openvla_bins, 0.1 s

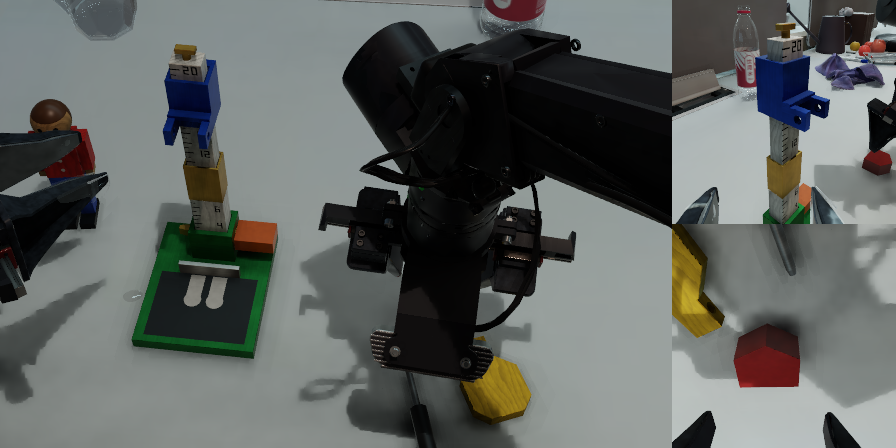R 78 34 698, 3 40 92, -98 -15 10, 55. L -180 -41 637, 83 -40 38, 55 64 -53, 43. Camera 623, 0 -63 -77

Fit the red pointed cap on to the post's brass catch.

128 128 128 129 128 128 163 128 128 128 128 128 128 130
